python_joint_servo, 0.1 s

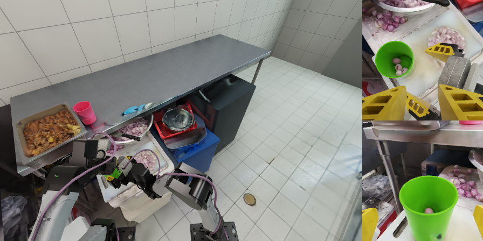R joints 59 111 50 53 -3 0, 258 223 158, 46 88 -14, 88 -47 -2, 94. L joints -6 52 69 -68 -4 -5, 224 217 281, 64 0 -77, 0 -100 0, 30. Camera -127 -69 877, 70 -4 -71, -5 -100 1
right.servo_j([1.034, 1.929, 0.869, 0.919, -0.052, 0.008])
right.gripper.move(0.094)
left.servo_j([-0.109, 0.909, 1.210, -1.186, -0.064, -0.079])
left.gripper.move(0.030)

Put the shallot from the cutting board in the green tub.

right.servo_j([1.026, 1.818, 0.835, 0.719, -0.055, -0.011])
